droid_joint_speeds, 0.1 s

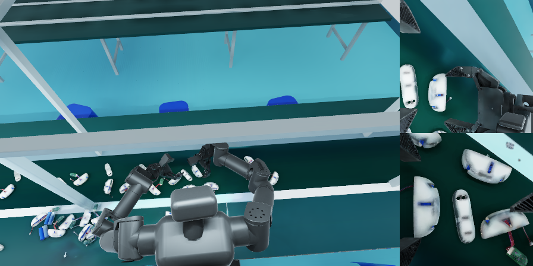R joints -57 -25 75 -72 8 11 73, 456 -26 21, -18 28 -94, 86 50 -1, 108. L joints -15 38 -29 -114 15 48 -36, 464 84 94, 39 -65 -65, -86 -51 0, 108. Camera -124 -33 1388, 54 -2 -84, -6 -100 -2

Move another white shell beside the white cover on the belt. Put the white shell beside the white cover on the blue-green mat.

[-0.07, -0.36, -0.08, -0.39, 0.02, 0.00, 0.15, 0.00, -0.06, -0.36, -0.28, 0.05, -0.19, 0.14, 0.25, 0.00]
